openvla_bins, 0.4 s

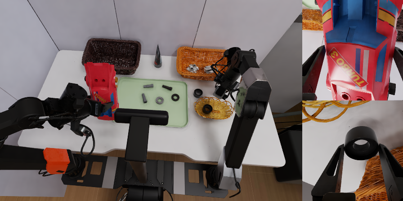R 347 -57 879, 3 39 92, -80 -54 25, 45. L -188 0 658, 36 -24 90, -92 -22 31, 90. Camera 799, 1 -49 -87

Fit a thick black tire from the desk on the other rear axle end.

89 115 103 128 104 174 83 128 128 128 128 128 128 136
